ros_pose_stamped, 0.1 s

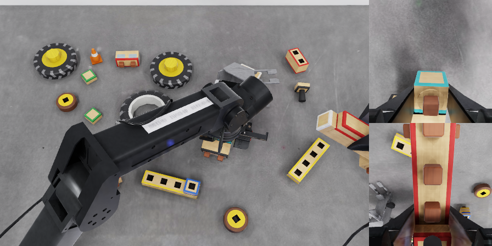R 285 -313 185, 15 40 -90, -96 28 -3, 31. L 362 -97 45, 31 -13 -94, -26 -96 5, 31. Camera -3 2 716, 51 0 -86, 1 -100 1
right_pose: {position: {x: 0.2854, y: -0.3126, z: 0.1852}, orientation: {x: -0.589, y: 0.778, z: 0.118, w: 0.185}}
right_gripper: {position: 0.0312}
left_pose: {position: {x: 0.3619, y: -0.0969, z: 0.0453}, orientation: {x: 0.978, y: -0.127, z: 0.162, w: 0.044}}
left_gripper: {position: 0.0315}

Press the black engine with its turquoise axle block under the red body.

right_pose: {position: {x: 0.2853, y: -0.3126, z: 0.1852}, orientation: {x: -0.589, y: 0.778, z: 0.118, w: 0.185}}
right_gripper: {position: 0.0000}
left_pose: {position: {x: 0.3631, y: -0.0932, z: 0.0681}, orientation: {x: 0.971, y: -0.049, z: 0.212, w: 0.096}}
left_gripper: {position: 0.0000}
